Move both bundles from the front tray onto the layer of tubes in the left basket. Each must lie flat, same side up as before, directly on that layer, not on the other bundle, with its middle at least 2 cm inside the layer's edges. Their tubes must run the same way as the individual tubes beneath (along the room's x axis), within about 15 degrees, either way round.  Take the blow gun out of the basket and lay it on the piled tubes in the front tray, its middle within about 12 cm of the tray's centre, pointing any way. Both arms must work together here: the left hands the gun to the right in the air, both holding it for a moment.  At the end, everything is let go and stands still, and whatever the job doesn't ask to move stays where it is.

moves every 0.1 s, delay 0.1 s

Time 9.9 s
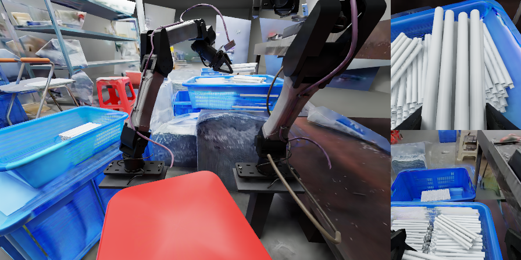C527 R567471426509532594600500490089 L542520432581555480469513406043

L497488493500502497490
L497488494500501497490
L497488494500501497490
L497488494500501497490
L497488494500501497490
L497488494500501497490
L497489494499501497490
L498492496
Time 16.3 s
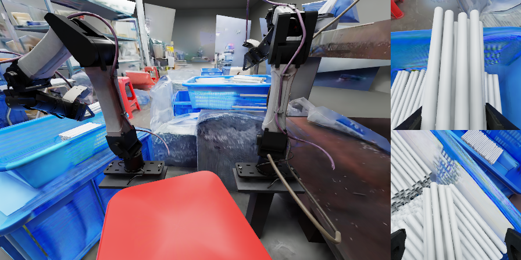C527 R568519462468575558572479566089 L385563404518556581594514469043

R496513493493497501500 L502544493491505491490
R496511494493497502500 L504534494493505493490
R496510494493498502500 L506530495494504493490
R496510494493498502500 L507527496494504494490
R496511493494498502500 L507527497494503493490
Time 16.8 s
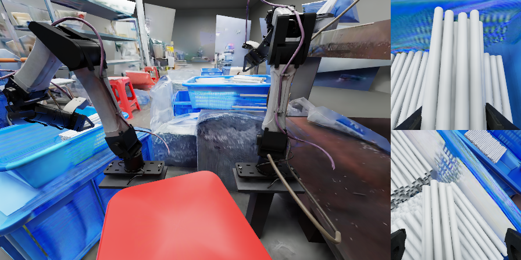C527 R568520463468576557570479568089 L384572403523559577594509466043

R496510492494498502500 L508526497494503492490
R496510492494499502500 L509523497494503492490
R496510493494499503500 L510522496495503492490
R496510493494499503500 L510522496495502493490
R496510493494499503500 L510523497495502492490
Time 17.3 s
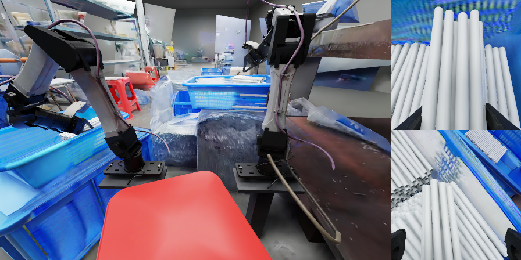C527 R568520463468576556570479568089 L383576402524560576593507465043

R496510493494499503500 L511522497495502492490
R496510493494499503500 L510521497495502492490
R496510492494499503500 L511518497495502492490
R496509493494499503500 L511516497495502492490
R497508495495499502500 L511515497495502492490
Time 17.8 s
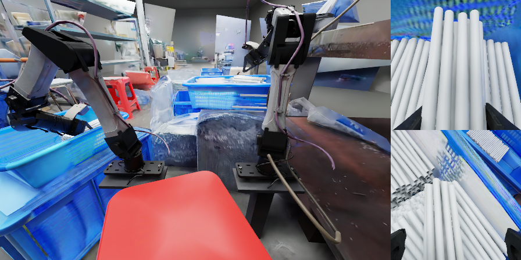C527 R568521462467577555570481569089 L383578402524560576593507465043

R497508496496500502500 L511515497495502492490
R498506497497500502500 L511515497495502492490
R498505497497500502500 L511515497495502493490
R498504497497499501500 L511514497495502493490
R498504497 L511512498496502493490
